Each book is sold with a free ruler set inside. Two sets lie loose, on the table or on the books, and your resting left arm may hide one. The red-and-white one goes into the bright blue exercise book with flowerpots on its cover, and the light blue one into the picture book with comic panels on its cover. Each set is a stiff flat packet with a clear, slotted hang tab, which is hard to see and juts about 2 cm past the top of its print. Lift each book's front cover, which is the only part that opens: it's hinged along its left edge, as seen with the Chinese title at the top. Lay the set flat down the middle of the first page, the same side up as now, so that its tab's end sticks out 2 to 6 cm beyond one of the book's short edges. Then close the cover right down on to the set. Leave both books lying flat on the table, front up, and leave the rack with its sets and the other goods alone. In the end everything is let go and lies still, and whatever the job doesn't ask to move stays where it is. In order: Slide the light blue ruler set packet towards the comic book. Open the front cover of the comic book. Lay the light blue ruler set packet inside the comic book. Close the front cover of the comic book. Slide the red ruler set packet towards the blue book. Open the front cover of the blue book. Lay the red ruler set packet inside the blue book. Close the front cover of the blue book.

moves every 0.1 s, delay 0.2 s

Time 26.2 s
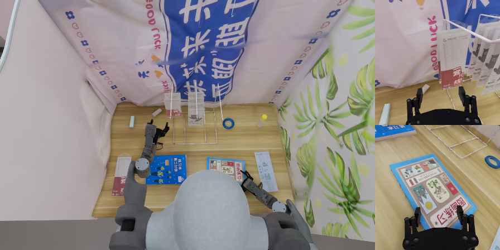C567 R560796299442554561557474578070e611715193 L462755363519527594598502480071e436746222

R479493499501490495500
R478494499501489493500
R478491501502489495500
R482494502502490495500
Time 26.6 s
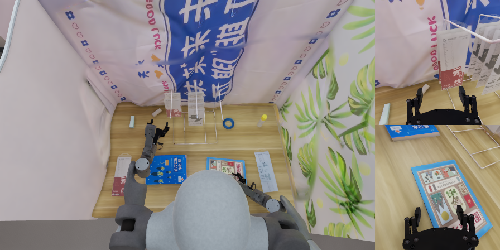C567 R550795295438560551542471586070e614714196 L462755363519527594598502480071e436746222

R486495504502491495500
R488494505502492496500
R490495505502494496500
R492495504501495497500
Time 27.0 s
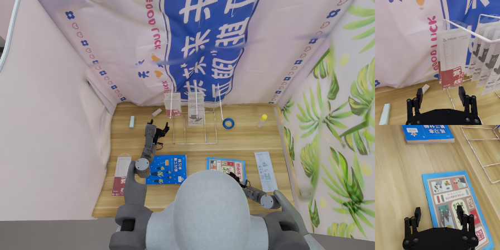C567 R544794295437565543528467590070e616716200 L462755363519527594598502480071e436746222

R493497505502494496500
R494500507503492494500
R494500507502491494500
R496498507502493495500
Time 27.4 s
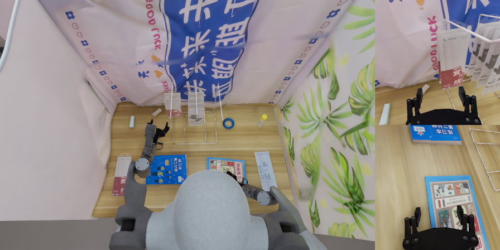C567 R541794295438569538518465592070e617718204 L462755363519527594598502480071e436746222

R498497506502497498500
R498497504
R499497502
R499497502
